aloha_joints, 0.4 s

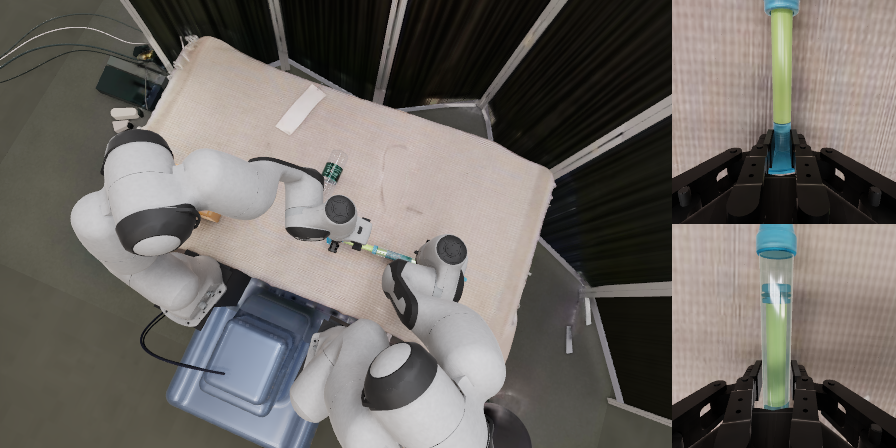R joints -110 15 82 -161 -42 157 49, 344 -359 52, 0 0 -100, -99 -14 0, 26. L joints -7 17 -37 -143 21 155 -25, 310 -94 48, -2 -1 -100, -99 -13 2, 16. Camera 126 -178 1204, 18 9 -98, 44 -90 0
[-0.126, 0.295, -0.644, -2.502, 0.375, 2.699, -0.437, 0.18, -1.919, 0.269, 1.439, -2.803, -0.741, 2.739, 0.861, 0.31]

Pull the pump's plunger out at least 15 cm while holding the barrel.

[0.068, 0.055, -0.721, -2.795, 0.129, 2.834, -0.120, 0.00, -1.940, 0.271, 1.453, -2.803, -0.742, 2.735, 0.856, 0.00]
